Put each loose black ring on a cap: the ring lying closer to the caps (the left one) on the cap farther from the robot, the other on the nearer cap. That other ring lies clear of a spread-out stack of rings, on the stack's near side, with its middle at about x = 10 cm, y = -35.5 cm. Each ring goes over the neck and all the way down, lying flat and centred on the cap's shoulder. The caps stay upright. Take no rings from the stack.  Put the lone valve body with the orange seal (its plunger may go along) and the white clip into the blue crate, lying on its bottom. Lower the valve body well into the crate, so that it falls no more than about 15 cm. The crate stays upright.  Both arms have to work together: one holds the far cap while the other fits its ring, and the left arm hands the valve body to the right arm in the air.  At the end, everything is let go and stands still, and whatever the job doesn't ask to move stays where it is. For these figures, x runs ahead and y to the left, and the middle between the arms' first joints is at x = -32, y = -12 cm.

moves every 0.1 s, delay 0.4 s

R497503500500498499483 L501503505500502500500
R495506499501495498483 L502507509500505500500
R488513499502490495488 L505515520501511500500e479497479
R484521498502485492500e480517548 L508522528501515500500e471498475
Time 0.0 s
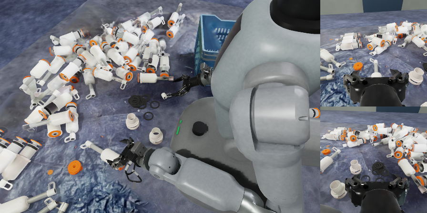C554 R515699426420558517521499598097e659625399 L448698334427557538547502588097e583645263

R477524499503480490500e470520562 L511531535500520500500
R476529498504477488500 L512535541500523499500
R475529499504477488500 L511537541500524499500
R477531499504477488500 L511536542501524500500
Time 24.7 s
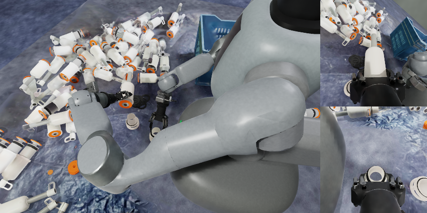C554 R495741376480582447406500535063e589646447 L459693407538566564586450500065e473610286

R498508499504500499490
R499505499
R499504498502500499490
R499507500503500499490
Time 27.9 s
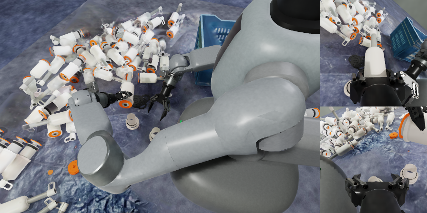C554 R492712387456563436435528571097e613645441 L459693407538566564586450500065e473610286

R492485516479526500500e522501462
R494488516479525498500
R492485514478526499500
R492484515479526500500
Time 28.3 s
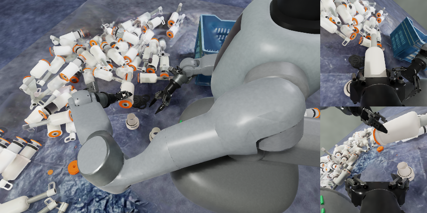C554 R489705393432543440465553577097e625647425 L459693407538566564586450500065e473610286

R493484514478526499500e513495461
R492482516478526499500e512493466
R493483512479524499500
R491482513479525500500
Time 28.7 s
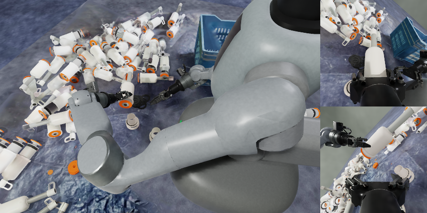C554 R486700400414528458493576565097e633648407 L459693407538566564586450500065e473610286

R487482516480525500500e496496460
R484482517480523500500e498498487
R473487512484517500500
R464492510487514500500
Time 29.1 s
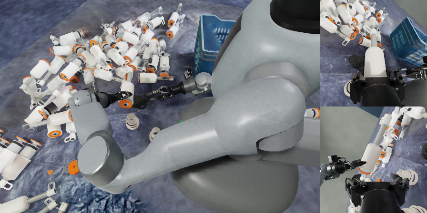C554 R483693406403520485514592536097e636646390 L459693407538566564586450500065e473610286

R456497508493508501500e468521519
R455507503e465522527
R460512504
R466512503
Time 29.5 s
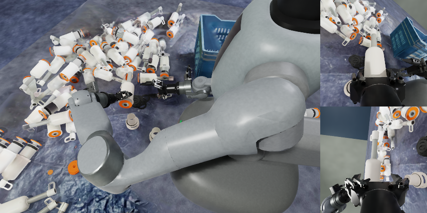C554 R475688415403520512521598505097e632647382 L459693407538566564586450500065e473610286

R477509502e481509525
R485506501e490506530
R494506499501499499460
R498504498500499499460
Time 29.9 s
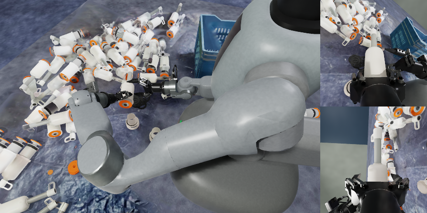C554 R458688417403519515520598501097e619654389 L459693407538566564586450500065e473610286

R500503499500500499465e501500517
R499500500500500500484e501500516
R499499499501499500486
R499499500501499500486
